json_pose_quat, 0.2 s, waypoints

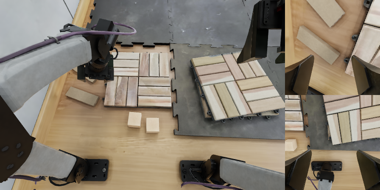R 267 -271 310, 46 0 -89, 0 -100 0, 87. L 331 204 93, 31 41 -86, 17 -91 -37, 72. Camera 58 3 560, 40 1 -92, 1 -100 -1
{"right": {"position": [0.267, -0.271, 0.310], "rotation": [0.001, -0.971, -0.001, -0.238], "gripper": 0.087}, "left": {"position": [0.331, 0.204, 0.093], "rotation": [0.204, -0.962, -0.053, -0.172], "gripper": 0.072}}

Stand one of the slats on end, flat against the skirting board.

{"left": {"position": [0.363, 0.233, 0.105], "rotation": [0.236, -0.924, -0.170, -0.250]}}
